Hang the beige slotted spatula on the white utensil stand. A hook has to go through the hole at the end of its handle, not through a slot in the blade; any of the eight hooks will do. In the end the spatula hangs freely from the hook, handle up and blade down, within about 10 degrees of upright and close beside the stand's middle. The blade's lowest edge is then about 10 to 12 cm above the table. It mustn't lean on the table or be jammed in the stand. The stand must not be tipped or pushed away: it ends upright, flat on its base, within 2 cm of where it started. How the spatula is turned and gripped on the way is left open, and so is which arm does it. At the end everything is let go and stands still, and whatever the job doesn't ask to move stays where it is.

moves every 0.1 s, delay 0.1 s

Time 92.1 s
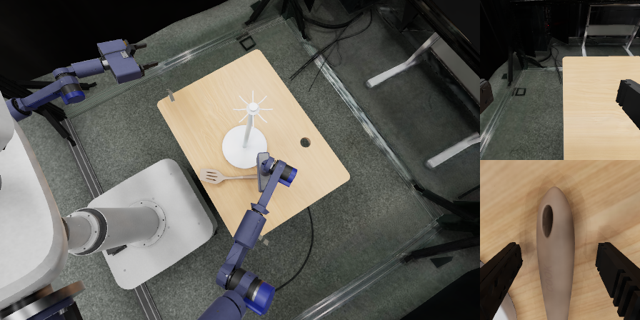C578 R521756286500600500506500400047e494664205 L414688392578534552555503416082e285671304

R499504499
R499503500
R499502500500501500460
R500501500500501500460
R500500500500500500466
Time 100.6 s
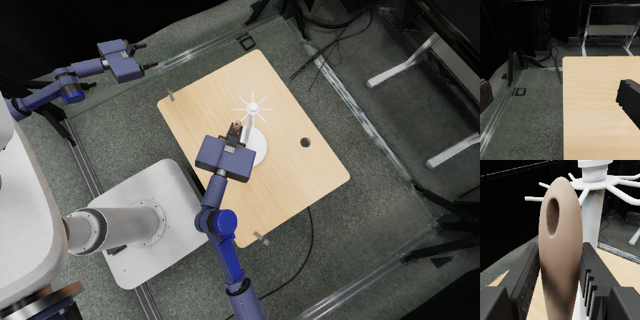C578 R496662312525527593595514471022e517655166 L414688392578534552555503416082e285671304

R501500502
R502501502
R503501502
R501500501
R501501502
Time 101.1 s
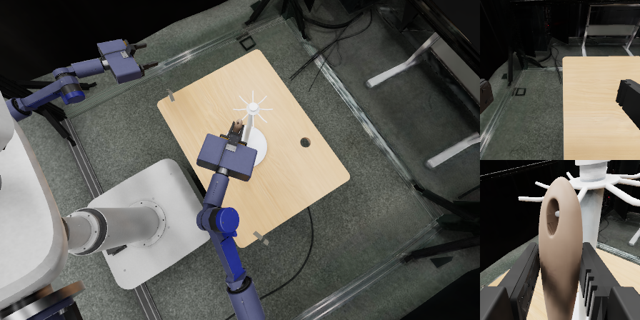C578 R497662313525527593595514471022e517654166 L414688392578534552555503416082e285671304

R502501503
R502501502
R502501502502500498490
R502502502504500497490
R502502502504500497490
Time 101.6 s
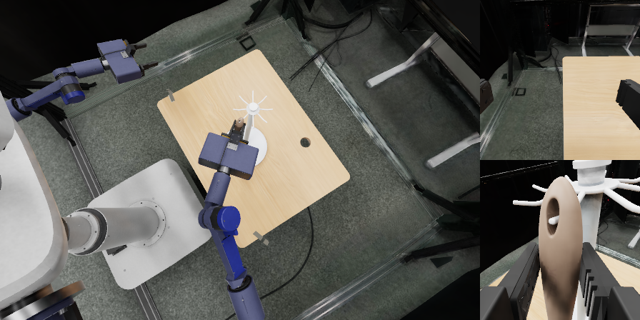C578 R498662314525524594595513471022e516655166 L414688392578534552555503416082e285671304

R502502502504500497490
R502502502504500497490
R501502501
R501501501503501497490
R502501502505501496490
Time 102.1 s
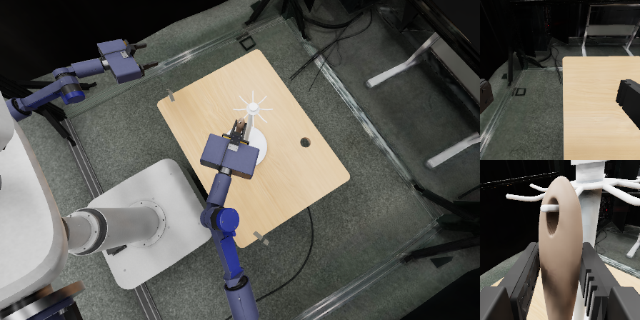C578 R499663315527517595595509472022e512660164 L414688392578534552555503416082e285671304

R502502503505500496490
R502501503504500496490
R502501502505500495490
R502501502506500495490
R502502502506500495490
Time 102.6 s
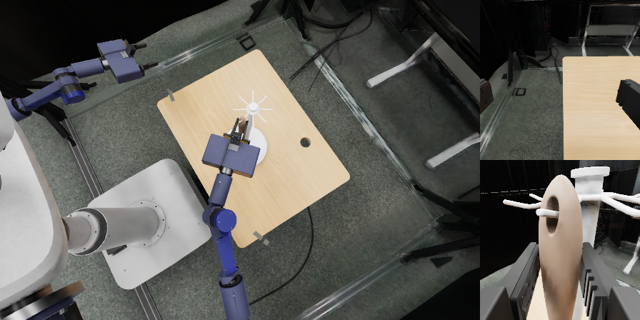C578 R500663316528505596596503472022e506667163 L414688392578534552555503416082e285671304

R501501502504500496490
hold
hold
hold
hold
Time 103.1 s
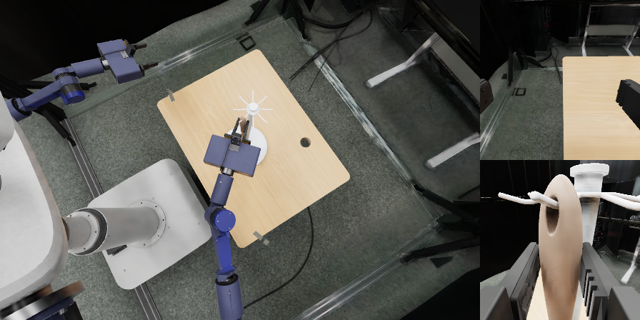C578 R501663317528500596596500472022e501671162 L414688392578534552555503416082e285671304

R500500500500500500518
R500500500500500500518
R500500500500500500514
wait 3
R499498494
R497496489
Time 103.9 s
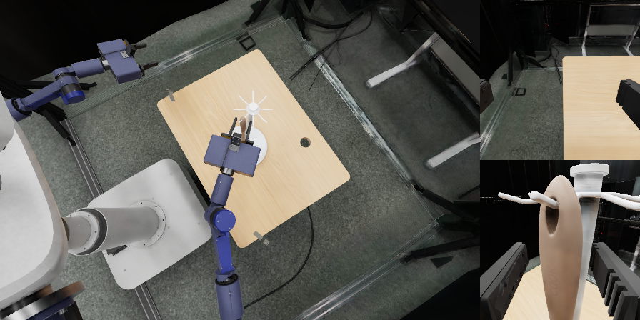C578 R500663317528500596596500472040e501671161 L414688392578534552555503416082e285671304

R498497490
R498496491
R497494489
R497494488
R497494487
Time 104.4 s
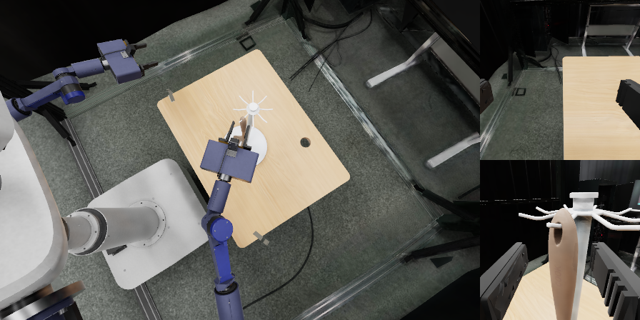C578 R499659311528499596596500472040e502669157 L414688392578534552555503416082e285671304

R497494488
R495489482
R494483475
R495483477
R496485481
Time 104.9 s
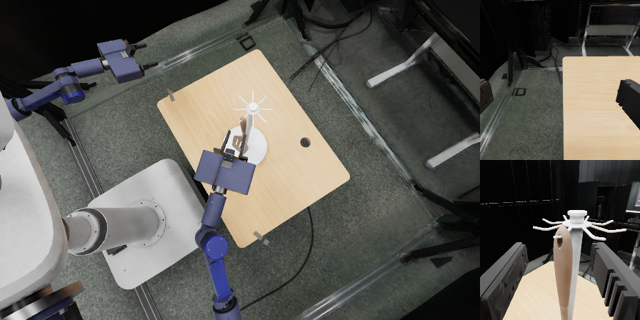C578 R496653302528499596596501472040e504667150 L414688392578534552555503416082e285671304

R497489487
R498492491
R499496495
R499499498
hold
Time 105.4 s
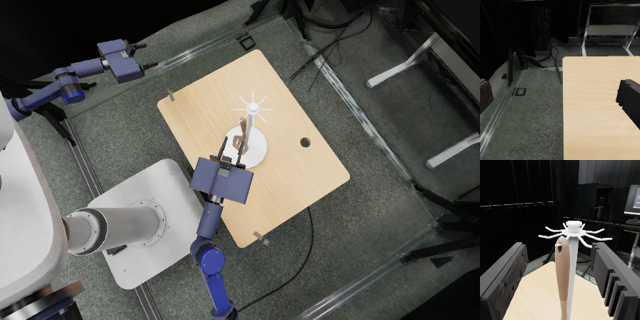C578 R494649297528499596596501472040e506664146 L414688392578534552555503416082e285671304

hold
hold
hold
hold
hold
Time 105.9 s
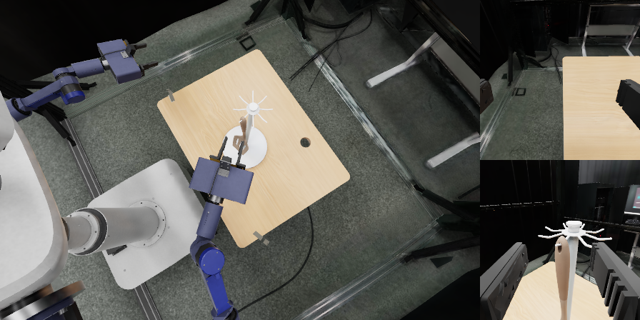C578 R494649297528499596596501472040e506664146 L414688392578534552555503416082e285671304

hold
hold
hold
hold
hold
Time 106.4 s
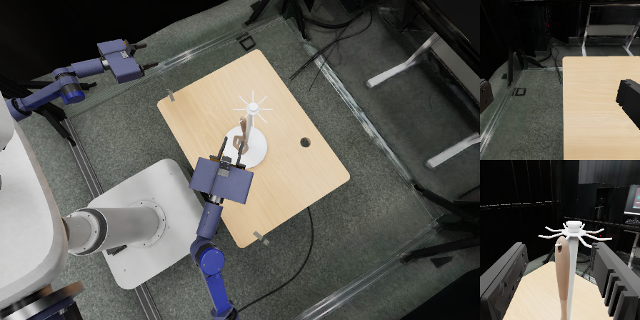C578 R494649297528499596596500472040e506664146 L414688392578534552555503416082e285671304

hold
hold
hold
hold
hold
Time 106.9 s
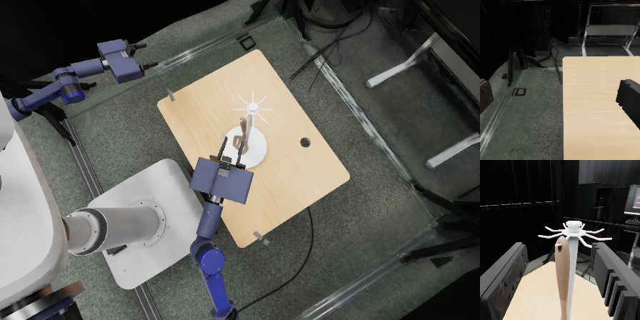C578 R494649297528499596596500472040e506664146 L414688392578534552555503416082e285671304

done
